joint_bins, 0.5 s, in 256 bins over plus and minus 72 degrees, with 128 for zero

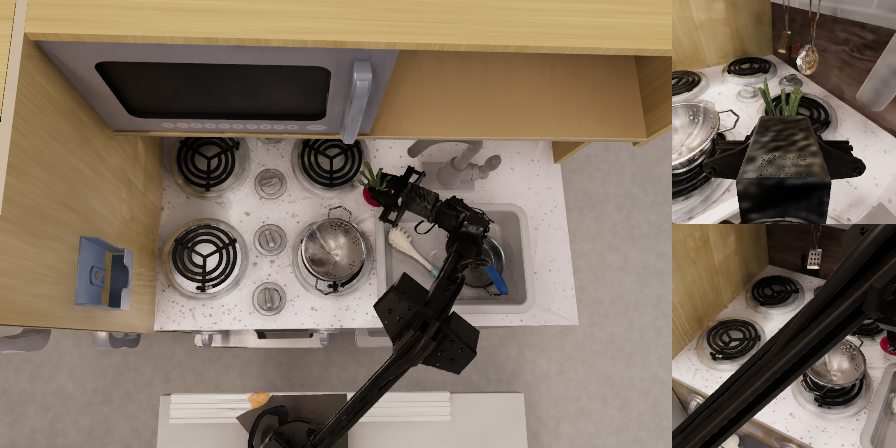R joints -39 51 -7 71 85 -137, 385 -125 137, 48 82 -31, 87 -50 1, 18. Camera 149 2 917, 22 -7 -97, -1 -100 7

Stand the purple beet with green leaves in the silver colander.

125 122 133 125 131 127 0
